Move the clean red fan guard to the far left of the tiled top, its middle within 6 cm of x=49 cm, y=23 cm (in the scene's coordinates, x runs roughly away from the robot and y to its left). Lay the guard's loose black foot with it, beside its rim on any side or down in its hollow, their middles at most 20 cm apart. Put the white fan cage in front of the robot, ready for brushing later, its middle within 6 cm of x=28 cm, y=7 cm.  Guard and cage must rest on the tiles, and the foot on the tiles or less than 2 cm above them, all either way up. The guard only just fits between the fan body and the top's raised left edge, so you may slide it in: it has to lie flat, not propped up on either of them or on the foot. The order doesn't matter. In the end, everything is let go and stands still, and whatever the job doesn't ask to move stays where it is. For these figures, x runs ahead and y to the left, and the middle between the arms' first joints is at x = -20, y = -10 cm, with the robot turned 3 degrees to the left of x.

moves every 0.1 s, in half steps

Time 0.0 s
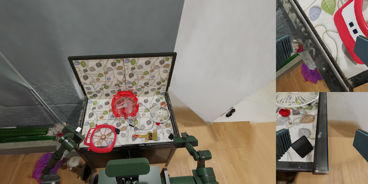C549 R576780380494562579600499508086e600802279 L376780385497582556581535453086e338781308

L508502505498500498500e497496508
R496498498 L531506516492504495500e492480528
R496498498 L554512528487506491500e489460553
L570518533479504489500e484442569
L570520529473498490500e481422583
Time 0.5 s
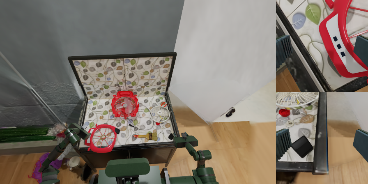C549 R576780380494562579600499508086e600802279 L388784390504590544583521449086e335771319

L561520522466492492500e478406587
L543520515462484494500e477394581
L522512507464474498500e477388571
L502504502466468500500e480386559
L486498501470464502500e483394545
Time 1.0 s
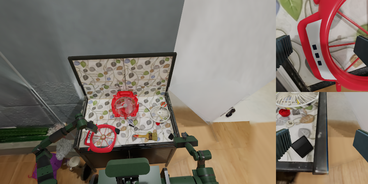C549 R576780380494562579600499508086e600802279 L396789392503599512594502466086e330745337

L478492501476464504500e488408533
L482490501482472503500e491428521
L488492501490484501500e493456512
L494494502496494502500e498482504
hold
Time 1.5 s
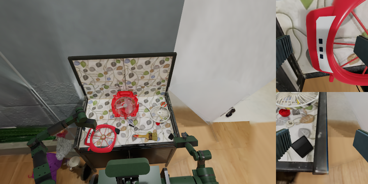C549 R576780380494562579600499508086e600802279 L392788393500600501599500484086e329732342

hold
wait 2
L496512500
L494522502
L496524502e509550489
L496524500e513562487
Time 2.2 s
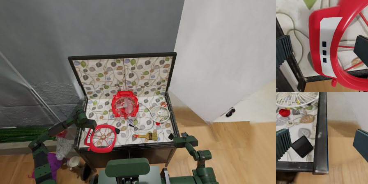C549 R576780380494562579600499508086e600802279 L391791393499600501599501485086e329737341

L498520498
L500518500
L500518500e511540489
L500518498e515546489
L500518498
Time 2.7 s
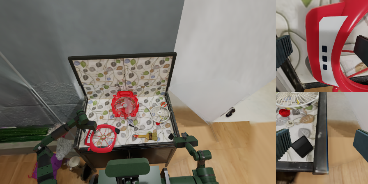C549 R576780380494562579600499508086e600802279 L391796393499600500599501485086e332746339

L500516498
L500512500
L500512500e509526491
L500510500e511530491
L500510500
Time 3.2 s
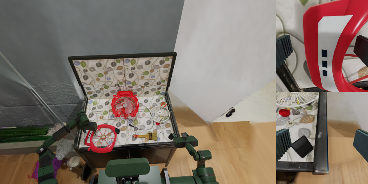C549 R576780380494562579600499508086e600802279 L391799393499600501599501485086e334750338

L500508500
L500508500
L500506500
L500502498500502498460e504512494
L500500500502502498460e502512494
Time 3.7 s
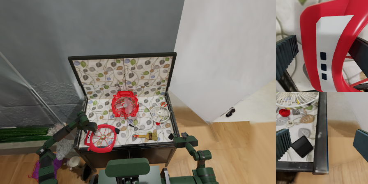C549 R576780380494562579600499508086e600802279 L391801393500600501599500484067e334752337

L500502500500500500460
L500502500500500500460
L500500500500500500460
L500500500500500500460
L500486500
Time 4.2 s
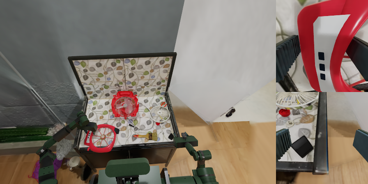C549 R576780380494562579600499508086e600802279 L391800393500600501599500483064e335752337

L500474500
L500484498
L500496500
hold
hold
L500500500500498500490e502500502
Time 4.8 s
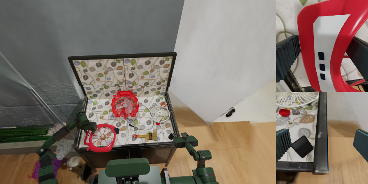C549 R576780380494562579600499508086e600802279 L391798393500600501599500484064e335751337

L502500498500494500490e504502500
L504500494500488502490e506506500
L507500490500480500490e506510498
L509500489500476500490e506512496
L507502488498472500490e510514497
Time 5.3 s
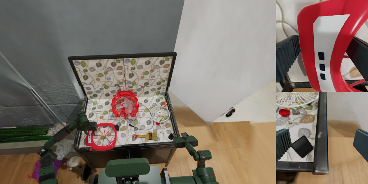C549 R576780380494562579600499508086e600802279 L392798391500600501600500501064e336753337

L509502487500468500490e510518497
L509502483500464500490e510520495
L511502481500462500490e512520495
L511502481500458500490e512520495
L509502481498456500490e514522495
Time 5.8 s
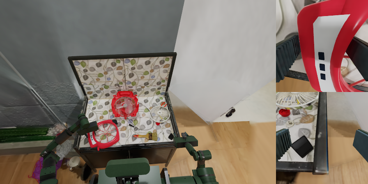C549 R576780380494562579600499508086e600802279 L395798386499600500592501538064e339759335

L509500481500456500490e514522493
L509500481500456500490e514522493
L507502480500456500490e515522491
L507500480500454500490e515522491
L507500480500456500490e515522491
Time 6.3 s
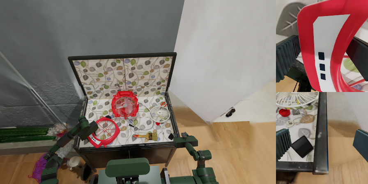C549 R576780380494562579600499508086e600802279 L397798381499600500567501574064e342764333

L507502482500460500490e513520491
L505500484500462500490e513518491
L503500486500464500490e510516493
L503500486500468500490e508514493
L503500488500472500490e508514493
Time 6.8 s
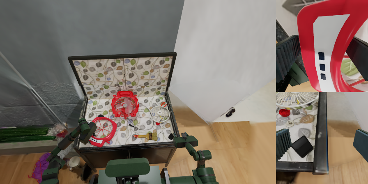C549 R576780380494562579600499508086e600802279 L398798377499600500538501592063e345769331

L503500490500478500490e506512494
L503502492500484500490e504508494
L500500496500492500490e502504496
Le500502498
hold
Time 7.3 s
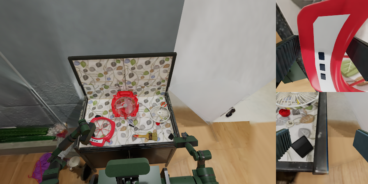C549 R576780380494562579600499508086e600802279 L398798376499600500529501596063e347770331

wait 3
L501500512500496500490e504500504
L503502544502490500490e517496515
L503502578502482498490e530490530
L503498604502476498490e541482543
L503498616502474498490e553476550
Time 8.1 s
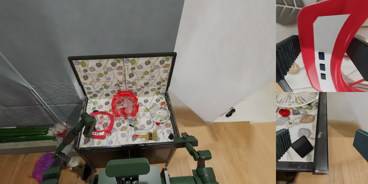C549 R576780380494562579600499508086e600802279 L398799394499600500513500599063e354768337

L501498614500474500490e557472552
L501496602500476500490e555468550
L503496584500480500490e549468541
L502498562498486500490e540474533
L502498536498492500490e525484520
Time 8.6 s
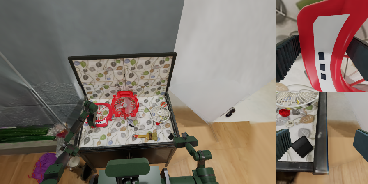C549 R576780380494562579600499508086e600802279 L398799416499600499494501600063e366761348

L501498512e510494507
hold
hold
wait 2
L502508504
L501516510502498500490
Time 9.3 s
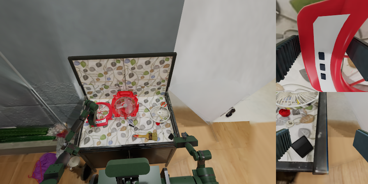C549 R576780380494562579600499508086e600802279 L398800418499600499493501600063e367760349

L502514506
L502510500
L500506500500500500517
L500502500500500500517e492494501
L500500500500500500511
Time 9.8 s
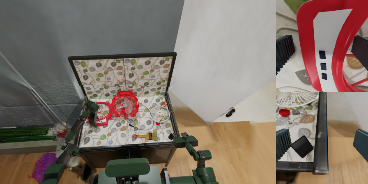C549 R576780380494562579600499508086e600802279 L399801418500600500494500600080e367760349

hold
hold
hold
L500468500
L500436500
L477422476
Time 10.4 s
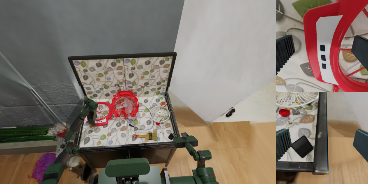C549 R576780380494562579600499508086e600802279 L398793417499600500494500600080e365757350

L455420449
L446422442e429474489
L446422442e420460491
L443420444
L445420444
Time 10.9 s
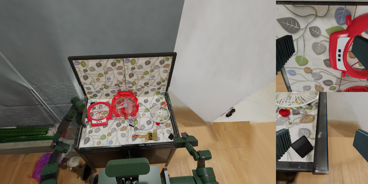C549 R576780380494562579600499508086e600802279 L386773403500600500494500600080e351751348

L470454468e458472493
L492490493e474480496
hold
hold
hold
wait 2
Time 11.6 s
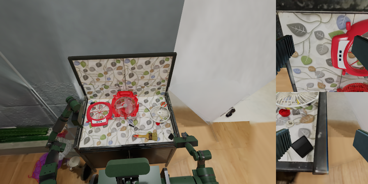C549 R576780380494562579600499508086e597802282 L381767400500600500493500600080e346747347

R468466500500516500463
R436430500500532500463
R422410505504534500480
R422412505502536502495
R452448503502520502500e392468585
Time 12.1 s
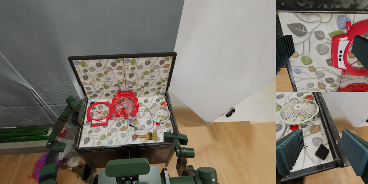C549 R561765380515563577598498482051e571799316 L382767400500600500493500600080e346747347

R484482503e460494505
hold
hold
hold
R500508502498504502500e498502494
R500530504492516507500e489506483
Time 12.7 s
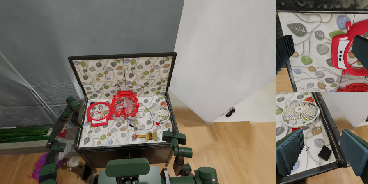C549 R559764380517563576597500477051e565798316 L382767400500600500493500600080e346747347

R500558504485532513500e476508470
R496576500483544515500e467510460
R495582492483550511500e461508457
R493578486486550503500e459506457
R491566481490544499500e461504459
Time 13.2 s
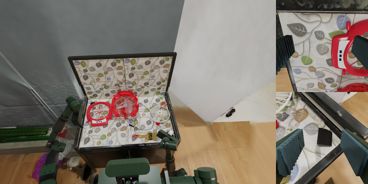C549 R558783379540574554578503438051e556800307 L382767400500600500493500600080e346747347

R491550481494534496500e470502466
R493528488496518496500e483502479
R496510494498506498500e495500492
hold
hold
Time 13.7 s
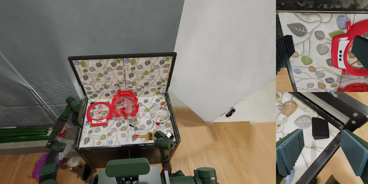C549 R557789377548574547570500429051e552800302 L382767400500600500493500600080e346747347

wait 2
R502510504502502500500
R503522508
R505526510500502502500e476502462
R504518506e466498464
R506518504
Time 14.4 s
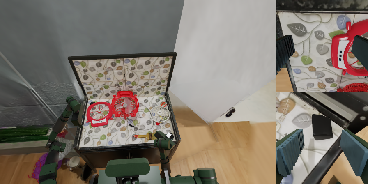C549 R558793379548575547569502427051e550801296 L382767400500600500493500600080e346747347

R511520511
R513522513
R513520513e503502488
R515520511e503502490
R510514507
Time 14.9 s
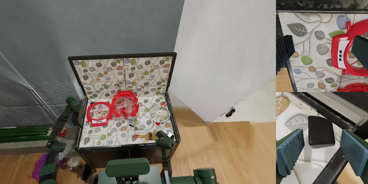C549 R561798382548574547569501427051e552802294 L382767400500600500493500600080e346747347

R504508504
R504506504
R504504502500502500460
R500502500500502500460
R500500500500500500465
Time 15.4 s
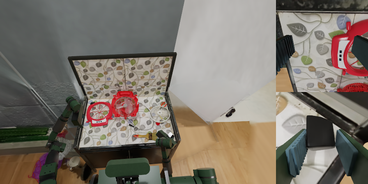C549 R562800383548574546568501427037e552802294 L382767400500600500493500600080e346747347

R500500500500500500465
R500500500500500500465
R489484489
R477468478
R451444489500484500490
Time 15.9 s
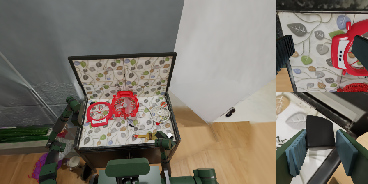C549 R558795380547575547570500429037e549801295 L382767400500600500493500600080e346747347

R428424499500468500490
R422418503502464500490
R422418503502464500490
R456454501500480500490e461480518
R488488501e480494495
